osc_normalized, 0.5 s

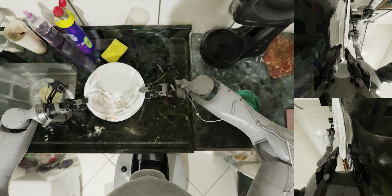R 434 37 213, 0 97 -23, -1 -23 -97, 25. L 388 281 222, 34 -92 -22, 8 -21 98, 7. Camera 294 0 857, 17 3 -99, 1 -100 -3

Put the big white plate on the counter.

[0.000, 0.015, 0.089, -0.066, -0.004, 0.000, 0.60, 0.000, 0.000, 0.000, 0.000, 0.000, 0.000, 1.00]
